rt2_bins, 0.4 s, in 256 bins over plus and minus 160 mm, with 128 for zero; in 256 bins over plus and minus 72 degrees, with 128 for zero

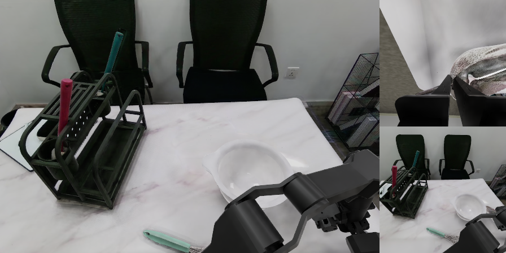R 485 -95 80, 25 -16 -96, 53 85 -1, 2. Camera 36 -80 642, 40 59 -70, 84 -55 1

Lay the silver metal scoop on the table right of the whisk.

0 127 130 119 128 128 128 255
